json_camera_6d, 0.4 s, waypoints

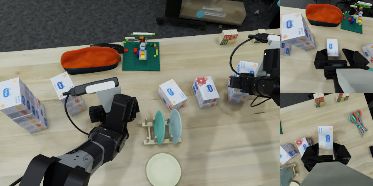R 377 -32 782, 10 -8 99, 99 13 -9, 60. L -96 36 804, -17 -36 92, 97 -22 9, 80. Camera 768, 0 -49 -87
{"right": {"position": [0.377, -0.032, 0.782], "rotation": [0.124, -0.988, -0.097, 0.987, 0.133, -0.093], "gripper": 0.060}, "left": {"position": [-0.096, 0.036, 0.804], "rotation": [-0.170, -0.906, -0.387, 0.971, -0.221, 0.092], "gripper": 0.080}}

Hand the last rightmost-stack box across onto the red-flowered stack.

{"right": {"position": [0.372, -0.019, 0.800], "rotation": [0.114, -0.991, -0.066, 0.991, 0.117, -0.057], "gripper": 0.042}, "left": {"position": [-0.104, 0.056, 0.821], "rotation": [-0.144, -0.928, -0.342, 0.976, -0.191, 0.106], "gripper": 0.081}}
